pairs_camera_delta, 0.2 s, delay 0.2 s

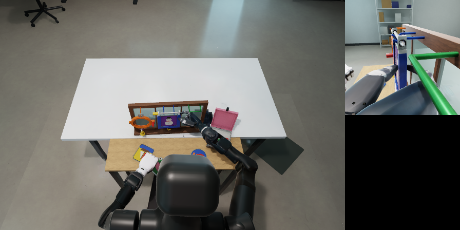R 33 9 1160, -99 -9 5, 10 -82 56, 12, tips 1 93 167, 1 131 179, -12 97 120, -32 101 120, -51 103 118. L -98 289 1196, 12 33 93, 49 -84 23, 0, tips -13 117 153, -13 147 158, 5 116 106, 20 117 104, 41 119 104. Camera 1200, 1 -56 -83

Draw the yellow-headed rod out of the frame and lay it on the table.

R: position x=+0 y=-3 z=-10 rotation rx=+0.2 ry=+0.0 rz=+0.2 grip=-12 thumb thumb_x=+0 thumb_y=+0 thumb_z=+0 index index_x=+0 index_y=+0 index_z=+0 | L: position x=+0 y=+2 z=+1 rotation rx=+0.1 ry=+0.0 rz=-0.1 thumb thumb_x=+0 thumb_y=+0 thumb_z=+0 index index_x=+0 index_y=+0 index_z=+0
